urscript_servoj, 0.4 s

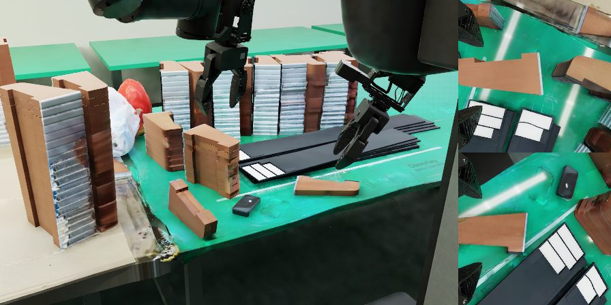R joints 19 -25 38 -133 20 65 28, 222 -39 80, 28 42 -87, 83 -56 -1, 83. L joints -45 60 -68 -123 136 9 82, 364 202 202, 19 6 -98, 31 -95 0, 77. Camera -537 591 524, 83 -38 -40, -42 -91 -1
servoj([0.3317, -0.4382, 0.6589, -2.3155, 0.3457, 1.1378, 0.4931]) # right
rq_move(26) # right
servoj([-0.7842, 1.0509, -1.1785, -2.1451, 2.3711, 0.1639, 1.4326]) # left
rq_move(43) # left

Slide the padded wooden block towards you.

servoj([0.3236, -0.4267, 0.6607, -2.2789, 0.3411, 1.1117, 0.4846]) # right
rq_move(29) # right
servoj([-0.7886, 1.0520, -1.1831, -2.1454, 2.3723, 0.1620, 1.4311]) # left
rq_move(46) # left
